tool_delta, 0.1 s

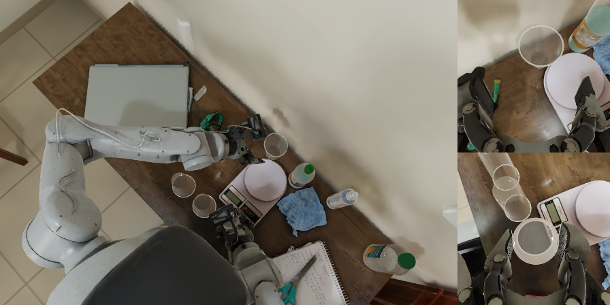R -1 1093 69, -31 69 65, 90 0 43, 57. L 85 1094 291, 72 66 24, 30 1 -95, 105. Camera 1251, 0 97 24, 100 0 0

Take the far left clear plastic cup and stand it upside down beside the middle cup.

R489492506500499500483 L504505508501498498501
